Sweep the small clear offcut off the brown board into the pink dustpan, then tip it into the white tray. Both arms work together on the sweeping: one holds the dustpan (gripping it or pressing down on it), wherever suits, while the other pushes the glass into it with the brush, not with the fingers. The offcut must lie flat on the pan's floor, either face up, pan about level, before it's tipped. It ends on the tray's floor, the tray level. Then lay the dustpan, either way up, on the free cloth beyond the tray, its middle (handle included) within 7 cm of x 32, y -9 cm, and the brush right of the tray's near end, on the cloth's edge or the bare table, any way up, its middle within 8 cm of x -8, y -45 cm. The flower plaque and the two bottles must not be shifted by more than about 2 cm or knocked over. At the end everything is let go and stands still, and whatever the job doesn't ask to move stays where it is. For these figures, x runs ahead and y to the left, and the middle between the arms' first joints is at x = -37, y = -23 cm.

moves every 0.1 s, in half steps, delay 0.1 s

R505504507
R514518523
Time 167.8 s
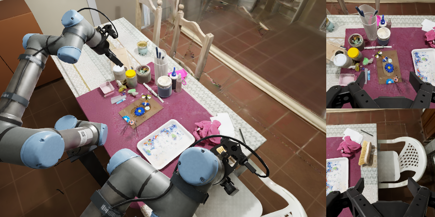C552 R550668308540587528557500418087 L443670454539588527559498420088

R530538551501502499500
R542560576
R550580597500504497500
R552600609
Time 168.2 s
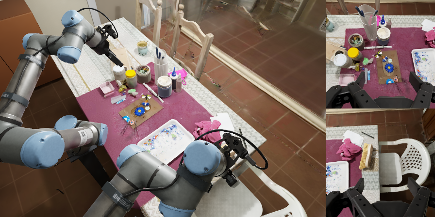C552 R556675317541587528556501417087 L443670454539588527559498420088

R548618616501504496500
R543634617501504496500
R531644612503504494500
R521650602501504496500
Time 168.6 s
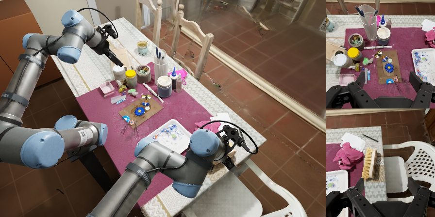C552 R563693335543586528554500416087 L443670454539588527559498420088

R510650590503504494500
R500648578503504494500
R490638561503504494500
R485624546
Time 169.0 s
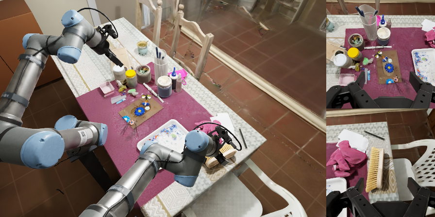C552 R566723354547584528552499414087 L443670454539588527559498420088

R483608531503504497500
R484588521
R486564512
R490538508501500499500
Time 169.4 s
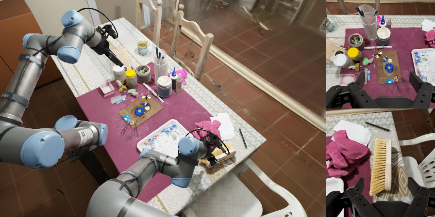C552 R563742359549582528550500413087 L443670454539588527559498420088

R496516502
R499504501
hold
hold
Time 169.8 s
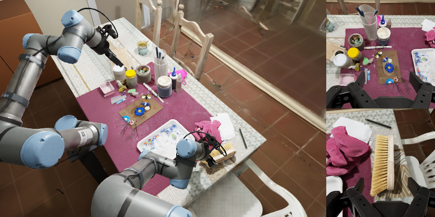C552 R562745360550582529550500413087 L443670454539588527559498420088

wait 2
L502500504
L508502515496498504500
L520504532492496512500
L539508549490492520500
L558516564491490525500
L584524574494488527500
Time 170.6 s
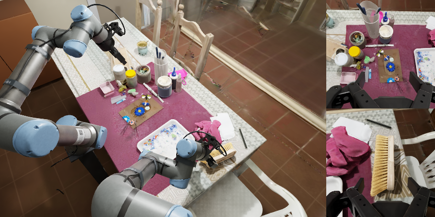C552 R562745360550582529550500413087 L447671460531592524562500422088

L613534575499488528500
L642546569506486529500
L666558555511486529500
L682568537517488526500
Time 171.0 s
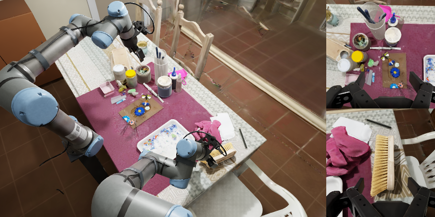C552 R562745360550582529550500413087 L468678473512596526567511427088

L688572516521490522500
L678572497522492517500
L658566481522494512500
L623554477517496508500
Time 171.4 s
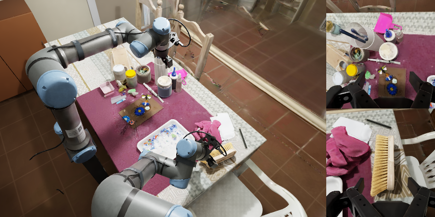C552 R562745360550582529550500413087 L500691476497592538569529434088

L578536479511498502500
L538514491
L510502498
hold
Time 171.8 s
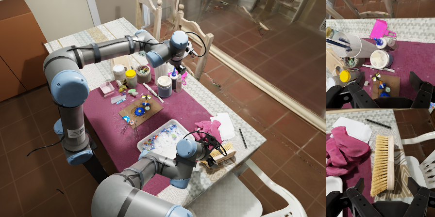C552 R562745360550582529550500413087 L513697473495590544569535437088

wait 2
L506502505
L520508523502498504500
L539518549502496507500
L558532576503492511500
L572548597503492511500
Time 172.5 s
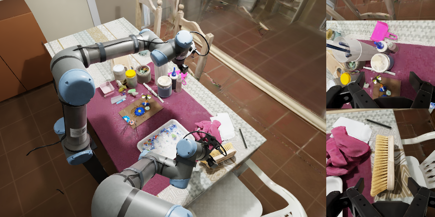C552 R562745360550582529550500413087 L518698478492589545569537438088

L579564612506490514500
L581582622505490515500
L579600625505490518500
L571618624505490518500
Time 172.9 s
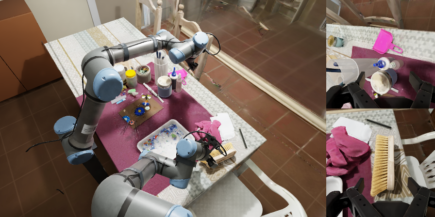C552 R562745360550582529550500413087 L530708495483587547569544443088

L561628614507490517500
L548636605507490517500
L536634592505492515500
L524622578504494514500
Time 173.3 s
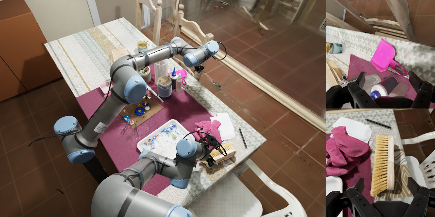C552 R562745360550582529550500413087 L543733518470582549567554450088

L513608560503494511500
L506586544502496510500
L501556525502496507500
L501526511
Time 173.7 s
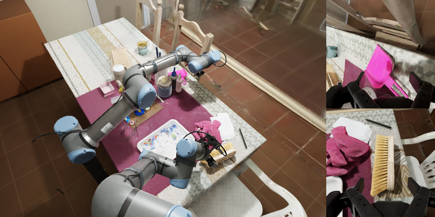C552 R562745360550582529550500413087 L545751529463579549565560453088

L497508503
hold
hold
hold
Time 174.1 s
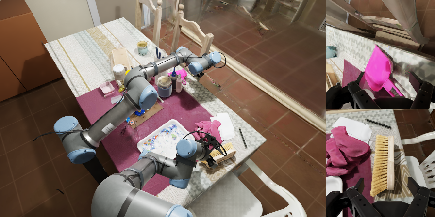C552 R562745360550582529550500413087 L545753530461578549564561454088

hold
R504510504500502500500 L497506503500500500460
R510520507500506500500 L493514505499502501460
R515528511500506500500 L490522505499502501460
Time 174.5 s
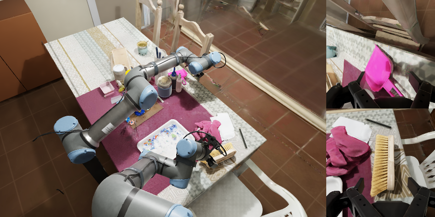C552 R563746361550582528549500413087 L545754530461578549564561453078

R515528511500506500500 L490520505499502501460
R512522508 L492516503499500501472
R513522506500504500500 L492516503499500501482
R516522506 L490522505
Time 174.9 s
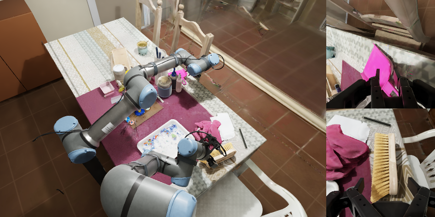C552 R565751362550582527547500412087 L543757531461578549563561452029

R519528509500504500500 L489530506499502501500
R515522508 L492520506
R515522508 L493518507
R516522506 L493518507
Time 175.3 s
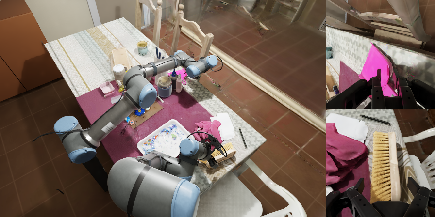C552 R567755364551582526545500411087 L541762532461578548562561452027

R517528508 L492524509
R512518505 L494520503
R512518505 L499514501
R513518506 L500512500
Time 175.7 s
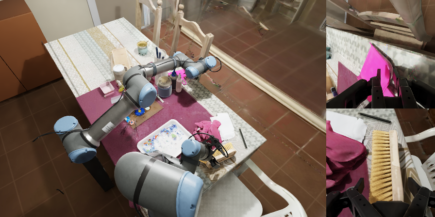C552 R570759365551582526545500411087 L540764533461578549563561452027

R517528508 L500514500
R512516505 L500512500
R507508501500500500460 L500508500499500501473
R500500500500500500460 L499506499499500501473
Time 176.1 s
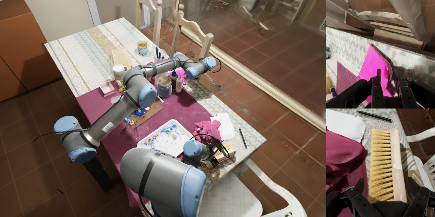C552 R572763366551582525545500411087 L540765533461578549563561452026

R500500500500500500460 L499502499499500501475
R500500500500500500460 L499500499499500501490
R499488499500500500460 L499486499499500501493
R497476497500500500460 L500476500500500500493
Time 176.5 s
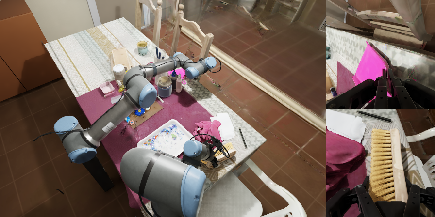C552 R572763366551582525545500411068 L540765533460578548562561451007

R497466497501500499460 L500470500500500500493
R499464499 L501462501
R497466497 L500462500
R497466497 L500464500
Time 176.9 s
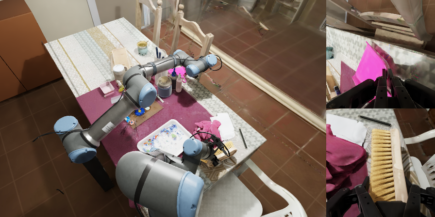C552 R571757366551582526545500411068 L540760533460578548562561451007

R497464497 L500462500
R499468499 L500466500
R494470497501498499490 L500466500
R492472500500496497490 L501466499498500496493
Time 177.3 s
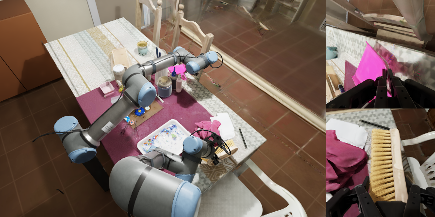C552 R571752365551582526545500411068 L540755533460578548562561451007

R489470498500494494490 L501462499
R489472498500492494490 L501464499497500494493
R490474496500492494490 L500466500
R490472496500492494490 L500464500497500494493
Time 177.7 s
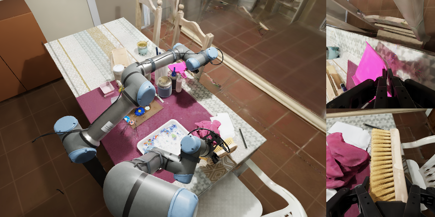C552 R569747365553580528549498413068 L540749533462580547563559451007

R489474498500494494490 L501462499
R490476496501494496490 L501466499497500494493
R494486497 L501480499
R497494497 L499492499
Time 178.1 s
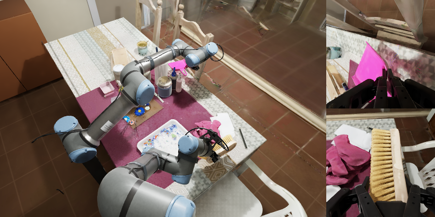C552 R568743365554579530552497414068 L540743533464581546565557450007

hold
hold
hold
hold
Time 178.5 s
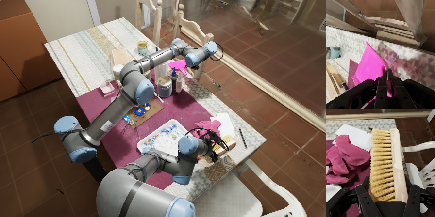C552 R567742365554579530552497415068 L540743533465582546565557450007

R496496499500498497490 L501486499
R493492499498494496490 L501476499501500499494
R489488501498490493490 L500466497503500497493
R489488501498490493490 L501466496
R487490499500490492490 L501466496504500496494
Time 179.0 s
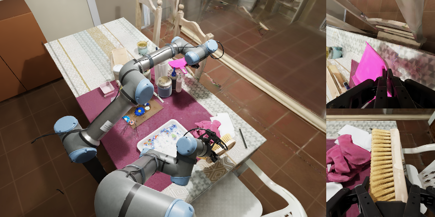C552 R566741365555577532555495417068 L540738533465582546566556450007

R489490498498492493490 L501466496
R490490499500492494490 L501468496503500494494
R489488501500492494490 L501468496
R489492501501490493490 L501468496501500496494
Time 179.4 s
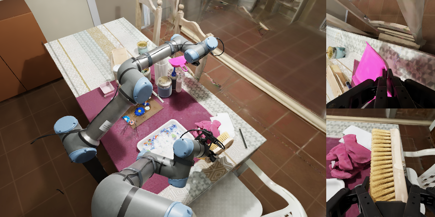C552 R564739364556575535559492420068 L540732532467582548567555451007

R489492501500490492490 L500468497503500497493
R490494499498490493490 L501464496
R489492501498492493490 L501464496504500496494
R487492499500492494490 L503466494
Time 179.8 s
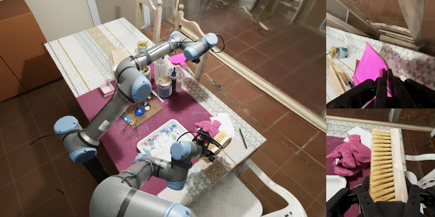C552 R562738364557573538563490423068 L540727532469582549568555452007

R489492501501492493490 L501466496504500496494
R490494499500490492490 L501466496
R489494501498490493490 L500470494503502497494
R490494499498490493490 L502472486503504497494
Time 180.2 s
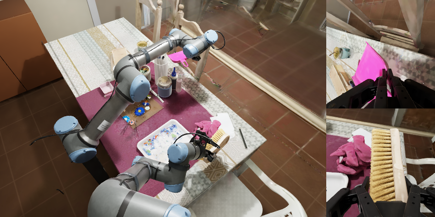C552 R560736364558571541567487427068 L540721531471581550570554453007

R489492501500492494490 L503476479501508499494
R487494499501490493490 L506478473501510499494
R487492499500490492490 L506478476501510499494
R487492499500490492490 L506478473501510499494
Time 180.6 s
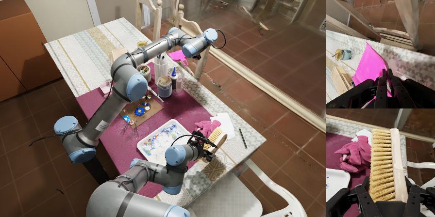C552 R558735364558568544571484431068 L541716528474581552568554450007

R489492501498490493490 L504478474501508499494
R489494501498490493490 L506478473501510499494
R492496500500492494490 L505484480501506499494
R489494501500492494490 L504490477501510501494
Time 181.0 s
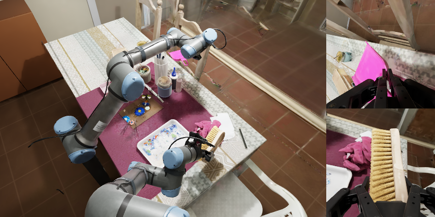C552 R556734364559566547574480436068 L541712523478581555566554447007

R490494499500492494490 L506496473501510501494
R487492499498490493490 L507496466500514503494
R487494499500490492490 L508496467500512500494
R486492501500490492490 L507496466499514501494
